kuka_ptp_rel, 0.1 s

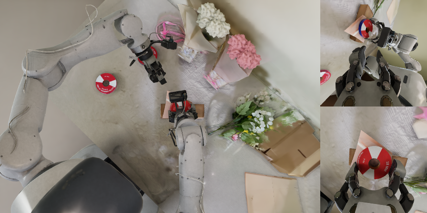R joints -53 -76 45 -88 -61 -8 70, 447 14 80, 31 40 -86, 79 -62 -1, 94. L joints 23 -52 -29 -60 -30 0 -82, 466 142 218, -16 -78 -61, -7 -61 79, 27. Camera 276 -26 1368, 10 9 -99, 67 -74 0

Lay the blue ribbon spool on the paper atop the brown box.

R: PTP_REL {A1 -0.01, A2 0.06, A3 0.01, A4 -0.01, A5 0.04, A6 0.01, A7 -0.04}
R: GRIP(70.2)
L: GRIP(28.2)
